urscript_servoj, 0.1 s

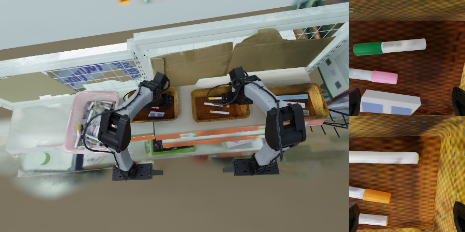R joints 12 103 69 -51 1 11, 328 -246 50, 8 -1 -100, 1 -100 1, 98. L joints -26 112 81 -54 -3 -27, 346 152 50, 10 2 -99, 2 -100 -1, 98. Camera -24 -4 957, 31 8 -95, -4 -99 -10
servoj([0.2030, 1.8006, 1.1989, -0.8954, 0.0250, 0.1952]) # right
rq_move(0) # right
servoj([-0.4505, 1.9596, 1.4087, -0.9374, -0.0545, -0.4654]) # left
rq_move(0) # left

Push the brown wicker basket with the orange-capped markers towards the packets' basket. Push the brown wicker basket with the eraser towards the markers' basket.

servoj([0.0748, 1.7722, 1.1376, -0.8880, 0.0032, 0.0352]) # right
servoj([-0.5397, 2.0358, 1.4982, -0.9868, -0.0350, -0.5817]) # left
